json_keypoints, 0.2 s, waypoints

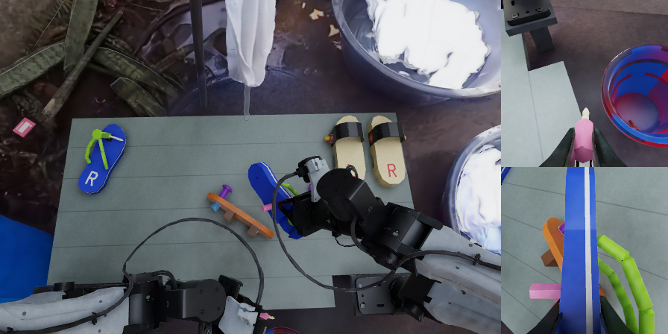R 183 -90 242, 33 59 -74, 35 -80 -48, 20. L -21 -25 214, -22 -79 -57, -95 30 -6, 12. Camera 55 3 883, 31 -3 -95, -3 -100 2
{"right": {"points": [143.7, -160.3, 330.5, 176.5, -74.0, 251.3, 190.3, -106.1, 232.1]}, "left": {"points": [4.8, 70.6, 282.3, -36.5, -20.0, 213.4, -6.3, -29.6, 215.3]}}

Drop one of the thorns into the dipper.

{"right": {"points": [143.7, -160.2, 330.7, 179.9, -81.8, 246.7, 186.8, -97.9, 237.1]}, "left": {"points": [-19.7, 50.5, 279.8, -68.7, -37.6, 213.8, -50.2, -45.1, 213.1]}}
